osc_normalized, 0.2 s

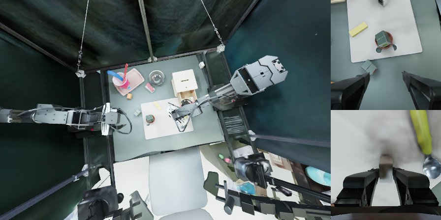R -82 -74 36, 0 0 -100, -81 -58 0, 20. L -43 224 185, -9 -50 -86, -98 17 0, 53. Camera -122 3 715, 16 -3 -99, -20 -98 0

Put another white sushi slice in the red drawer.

[0.002, -0.002, -0.003, 0.000, 0.000, 0.000, 0.79, 0.000, 0.000, 0.000, 0.000, 0.000, 0.000, -0.72]
